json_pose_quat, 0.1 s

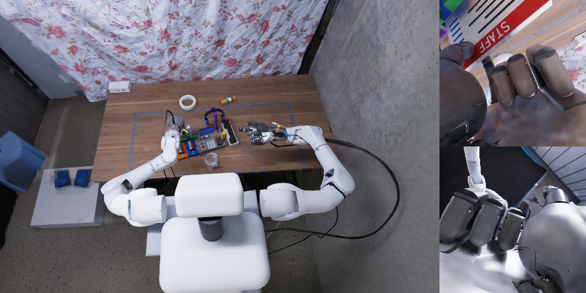R 398 -153 377, -15 68 72, 14 -71 69, 29, tips -46 -135 236, -45 -174 240, -20 -140 138, -1 -142 133, 16 -149 128. L 567 162 123, 10 5 -99, 91 40 12, 5, tips -78 154 209, -79 173 214, -43 152 124, -25 150 119, -8 162 112. Camera -192 -21 1305, 47 -1 -88, -6 -100 -1
{"right": {"position": [0.398, -0.153, 0.377], "rotation": [0.091, 0.044, -0.371, -0.923], "gripper": 0.029, "thumb": [-0.046, -0.135, 0.236], "index": [-0.045, -0.174, 0.240], "middle": [-0.020, -0.140, 0.138], "ring": [-0.001, -0.142, 0.133], "little": [0.016, -0.149, 0.128]}, "left": {"position": [0.567, 0.162, 0.123], "rotation": [0.030, 0.545, 0.836, 0.050], "gripper": 0.005, "thumb": [-0.078, 0.154, 0.209], "index": [-0.079, 0.173, 0.214], "middle": [-0.043, 0.152, 0.124], "ring": [-0.025, 0.150, 0.119], "little": [-0.008, 0.162, 0.112]}}

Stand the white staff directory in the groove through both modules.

{"right": {"rotation": [0.091, 0.043, -0.371, -0.923], "gripper": 0.032}, "left": {"position": [0.566, 0.162, 0.115], "rotation": [0.028, 0.545, 0.836, 0.050], "gripper": 0.000, "thumb": [-0.078, 0.153, 0.209], "index": [-0.078, 0.172, 0.214], "little": [-0.008, 0.162, 0.111]}}
